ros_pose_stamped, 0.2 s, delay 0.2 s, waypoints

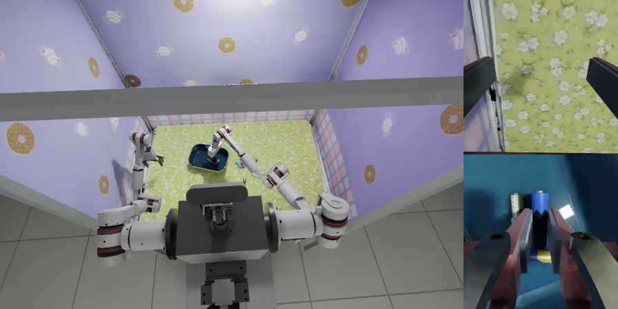R 551 60 39, 19 15 -97, 78 -62 6, 13. L 477 399 108, 2 -2 -100, -1 -100 2, 78. Camera -162 -27 1298, 50 -3 -87, -7 -100 -1
right_pose: {position: {x: 0.5506, y: 0.0601, z: 0.0393}, orientation: {x: -0.892, y: -0.435, z: -0.120, w: 0.027}}
right_gripper: {position: 0.0131}
left_pose: {position: {x: 0.4773, y: 0.3986, z: 0.1083}, orientation: {x: 1.000, y: -0.006, z: 0.010, w: 0.008}}
left_gripper: {position: 0.0782}

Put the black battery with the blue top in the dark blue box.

right_pose: {position: {x: 0.5505, y: 0.0598, z: 0.0395}, orientation: {x: -0.892, y: -0.436, z: -0.115, w: 0.023}}
right_gripper: {position: 0.0327}
left_pose: {position: {x: 0.4771, y: 0.3984, z: 0.1083}, orientation: {x: 1.000, y: -0.006, z: 0.009, w: 0.008}}
